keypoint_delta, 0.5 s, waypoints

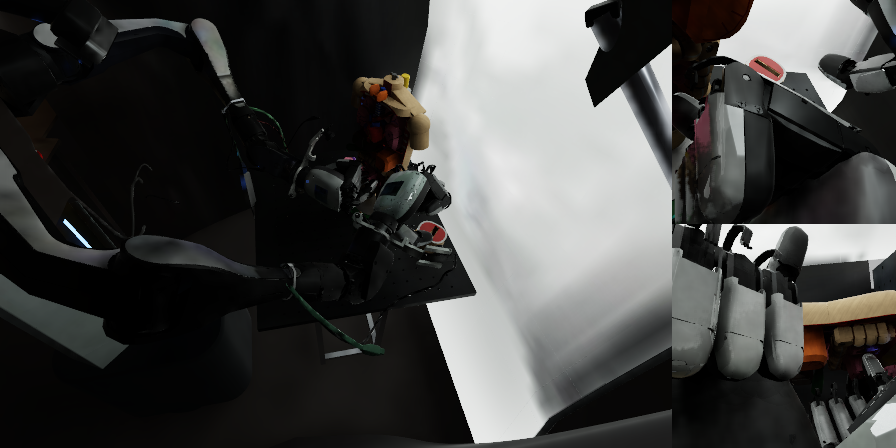R 182 484 449, 33 71 62, -20 70 -69, 80, tips 46 133 77, 52 28 83, 28 80 14, 41 79 -2, 54 79 -14. L 57 525 593, 66 61 44, 56 -1 -83, 37, tips 38 -105 75, 39 -42 77, 23 -73 15, 37 -72 0, 52 -72 -12. Camera 630, -1 76 65, 100 2 0

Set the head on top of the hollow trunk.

R500500500501497503499503497t500500500i500500500 L501500501507502489490502512t500495501i500502501l500500500
